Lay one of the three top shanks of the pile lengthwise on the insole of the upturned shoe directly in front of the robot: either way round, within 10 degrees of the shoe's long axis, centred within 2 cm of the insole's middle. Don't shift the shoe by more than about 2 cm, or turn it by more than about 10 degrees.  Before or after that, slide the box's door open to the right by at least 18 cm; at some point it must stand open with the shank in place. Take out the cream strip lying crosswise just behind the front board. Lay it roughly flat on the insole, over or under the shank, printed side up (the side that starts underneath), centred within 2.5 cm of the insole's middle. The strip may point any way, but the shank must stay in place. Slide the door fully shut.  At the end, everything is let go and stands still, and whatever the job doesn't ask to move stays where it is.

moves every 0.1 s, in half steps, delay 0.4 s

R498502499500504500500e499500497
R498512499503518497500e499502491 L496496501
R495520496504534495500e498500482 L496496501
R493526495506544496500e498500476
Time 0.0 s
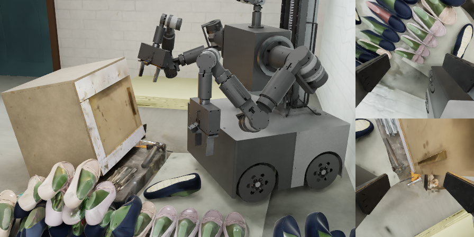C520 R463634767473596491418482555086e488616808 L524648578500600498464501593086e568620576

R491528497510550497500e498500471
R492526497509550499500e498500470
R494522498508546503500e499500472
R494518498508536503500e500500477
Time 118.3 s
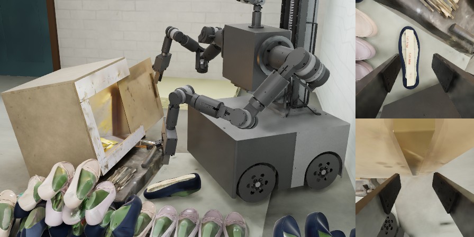C520 R471659842473596508531501595050e541621863 L488695655484596522489476596049e558629608

R491502478500500500483
R491500473500500500495
R491500473
R491498473
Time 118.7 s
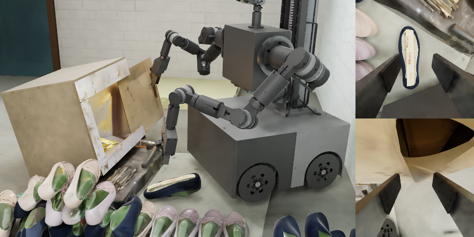C520 R468662841470595510532500595038e541623862 L488695655484596522489476596049e558629608

R491498473
R491500473
R491500478
R491498478
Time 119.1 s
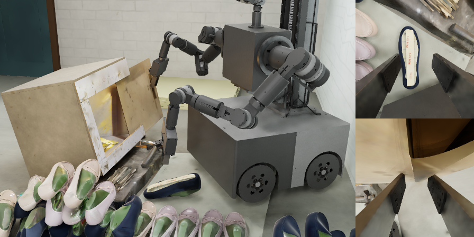C520 R466662836470595510532500595034e537624860 L488695655484596522489476596049e558629608

R492498476
R491500473
R491500473e477516477
R491500473e477516477
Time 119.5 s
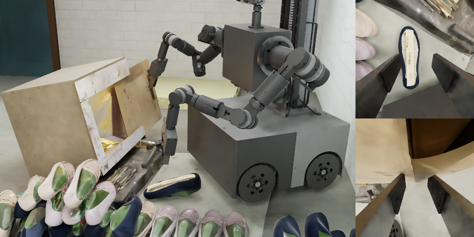C520 R464662831470595510532500595034e532625858 L488695655484596522489476596049e558629608

R491500473
R491498473
R493498478
R493500478
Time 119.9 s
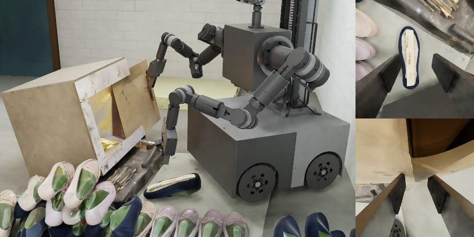C520 R463662825470595510532500595034e527627854 L488695655484596522489476596049e558629608

R492500476
R491500473
R491500473
R491500473
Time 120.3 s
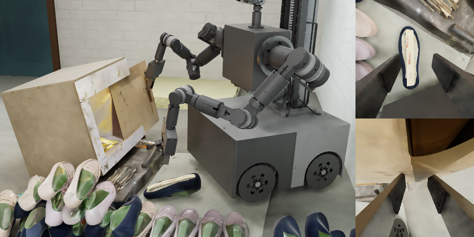C520 R461662820470595510532500595034e523628850 L488695655484596522489476596049e558629608

R491500473
R491498473e481514470
R493498478e484514473
R494500476
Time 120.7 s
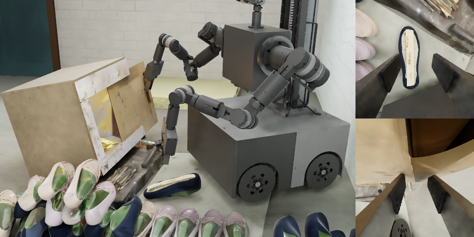C520 R459662814470595510532500595034e519629846 L488695655484596522489476596049e558629608

R492500474
R491500473
R491500473
R491500473
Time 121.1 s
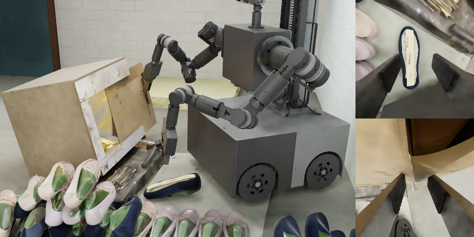C520 R458662809470595510532500595034e515631841 L488695655484596522489476596049e558629608

R491500473
R491500473
R493498478
R493498478e491508473
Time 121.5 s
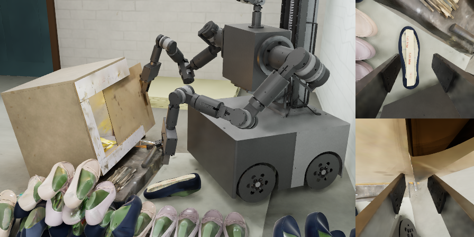C520 R456662803470595510532500595034e511631836 L488695655484596522489476596049e558629608

R492500476e487508470
R491500471
R491500473
R491500473
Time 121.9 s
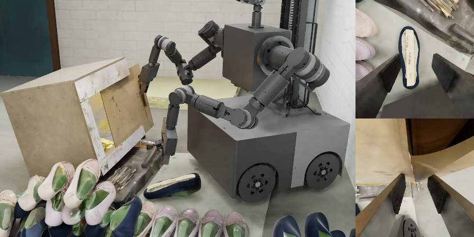C520 R454662798470595510532500595034e508632832 L488695655484596522489476596049e558629608

R491498473
R491498473
R493500478
R493500478
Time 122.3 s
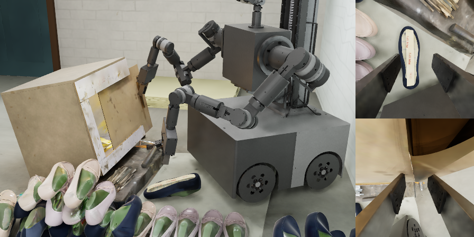C520 R452662792470595510532500595034e505632826 L488695655484596522489476596049e558629608

R492500474
R491500473
R491498473
R491498471
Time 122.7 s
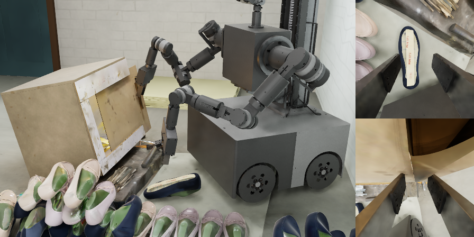C520 R450662788470595510532500595034e503632822 L488695655484596522489476596049e558629608

R491500473
R492500476
R493498478
R494498481
